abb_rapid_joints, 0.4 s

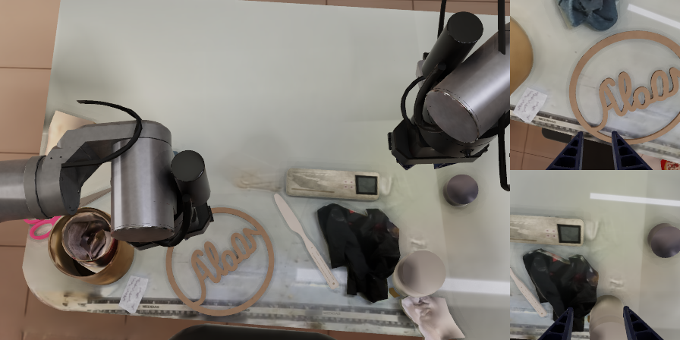R joints -71 -60 36 -93 -82 109 -50, 408 -246 207, 7 1 -100, 10 -99 0, 40. L joints -76 55 -60 -119 86 93 -12, 292 106 135, 1 0 -100, 33 -94 0, 25. Camera 134 -23 1035, 29 2 -96, 6 -100 0
T_ROB_R: MoveAbsJ [-71.3,-60.0,35.8,-93.3,-81.6,109.4,-50.2], vmax, fine, tool0;
T_ROB_R: g_MoveTo 40.4;
T_ROB_L: MoveAbsJ [-76.4,54.9,-59.8,-119.1,86.1,93.4,-11.5], vmax, fine, tool0;
T_ROB_L: g_MoveTo 24.6;

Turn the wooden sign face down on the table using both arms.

T_ROB_R: g_MoveTo 40.1;
T_ROB_L: MoveAbsJ [-80.1,36.2,-69.1,-105.8,78.9,89.7,-10.8], vmax, fine, tool0;
T_ROB_L: g_MoveTo 23.9;
